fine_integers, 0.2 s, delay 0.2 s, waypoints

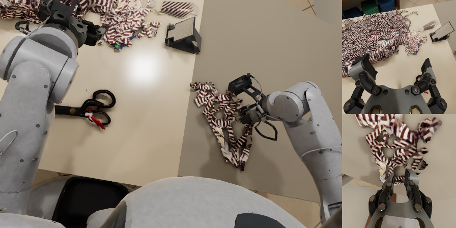R 382 -314 62, 0 0 -100, 66 -75 0, 24. L 458 241 229, 81 -12 -58, -16 -99 -3, 121. Camera 105 224 861, 26 -33 -91, 15 -91 38
38204,-31443,6224,29387,11028,22,2448,45769,24081,22875,27335,-2445,14228,12060

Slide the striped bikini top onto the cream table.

37676,-31571,4622,29368,11004,8,2375,45769,24081,22875,27335,-2445,14228,12060
